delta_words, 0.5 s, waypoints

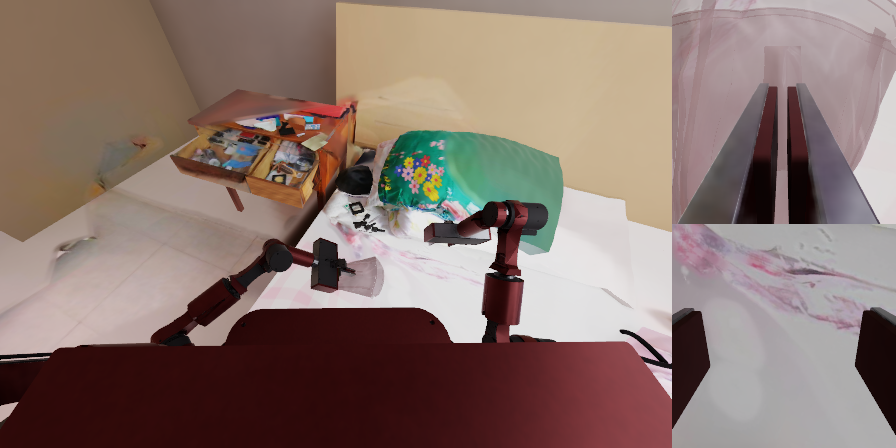R 352 645 444, 2 92 38, 100 0 -7, 57. L 47 718 366, 79 61 6, 0 8 -100, 3. Base. Camera 938, 0 78 63, 100 0 0

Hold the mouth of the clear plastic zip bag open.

R close 2 L tipaway 0 close 3 B509496511
